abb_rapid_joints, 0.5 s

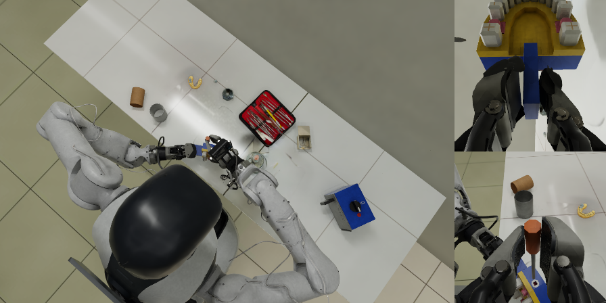R joints -17 -47 7 -119 -20 -11 13, 322 112 291, 8 98 -18, 100 -9 -1, 13. L joints 57 -21 9 -107 145 52 -20, 275 166 83, 69 -72 -6, -11 -3 -99, 13. Camera 172 -92 1348, 15 12 -98, 64 -77 0
T_ROB_R: MoveAbsJ [-17.0,-46.6,7.5,-118.6,-20.2,-10.9,13.2], vmax, fine, tool0;
T_ROB_R: g_MoveTo 13.4;
T_ROB_L: MoveAbsJ [56.9,-21.2,9.2,-106.9,144.8,51.7,-20.2], vmax, fine, tool0;
T_ROB_L: g_MoveTo 12.9;

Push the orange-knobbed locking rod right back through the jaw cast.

T_ROB_R: g_MoveTo 0.0;
T_ROB_L: MoveAbsJ [62.2,-22.6,4.1,-104.6,155.8,51.4,-27.9], vmax, fine, tool0;
T_ROB_L: g_MoveTo 0.0;
